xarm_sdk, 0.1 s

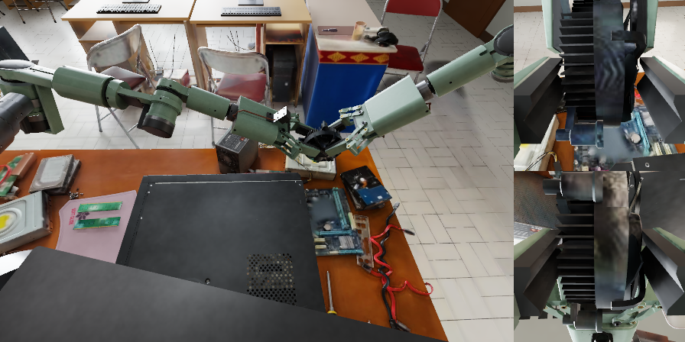R 539 -75 297, -10 70 -71, -99 -14 1, 48. L 532 -36 292, 13 -92 -38, -99 -14 1, 47. Base. Head 12 52. Camera 103 12 708, 60 12 -79, 21 -98 1
right.set_servo_cartesian([538.6, -75.1, 296.6, 179.5, 44.7, -82.3])
right.set_gripper_position(541)
left.set_servo_cartesian([532.3, -36.2, 291.7, 179.2, -67.7, -81.0])
left.set_gripper_position(534)
base.move(0.0, 0.0, 0.0)
head.move(11.9, 52.0)

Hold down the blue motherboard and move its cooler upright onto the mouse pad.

right.set_servo_cartesian([541.2, -75.5, 296.7, 179.5, 44.7, -82.3])
right.set_gripper_position(52)
left.set_servo_cartesian([532.1, -36.2, 291.7, 179.2, -67.7, -81.1])
left.set_gripper_position(50)
head.move(11.9, 51.8)
